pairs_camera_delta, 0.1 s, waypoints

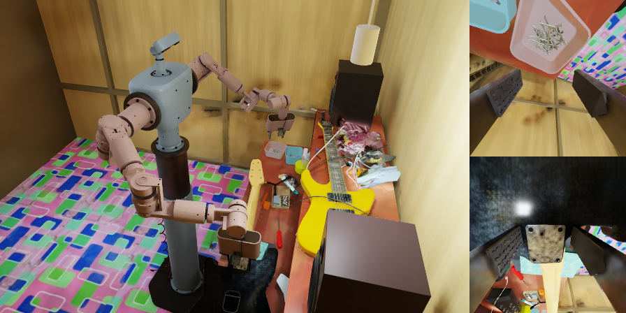R 20 404 1304, 3 75 66, -97 -13 20, 66. L 240 -120 2032, -7 51 86, -99 10 -14, 69. Camera 1170, 0 -83 -56

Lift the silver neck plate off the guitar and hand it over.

R: position x=+0 y=+0 z=+0 rotation rx=+0.1 ry=+0.1 rz=-0.4 grip=-5 | L: position x=+0 y=+1 z=+0 rotation rx=-0.4 ry=+0.3 rz=-0.4 grip=+1
